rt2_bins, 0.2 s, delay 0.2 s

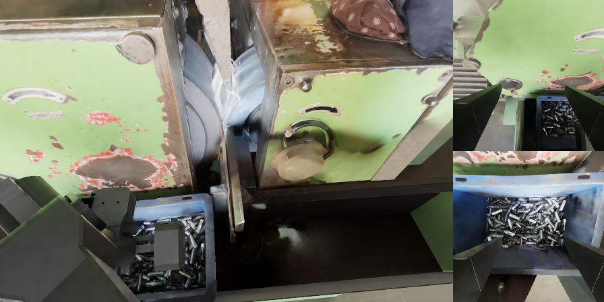R 312 44 208, 33 0 -94, 0 -100 0, 85. L 354 250 411, 78 -1 -62, -1 -100 1, 86. Camera 179 -101 640, 60 -5 -80, -8 -100 0

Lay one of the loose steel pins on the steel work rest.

0 134 138 97 135 132 156 2 128 128 128 128 128 128 0
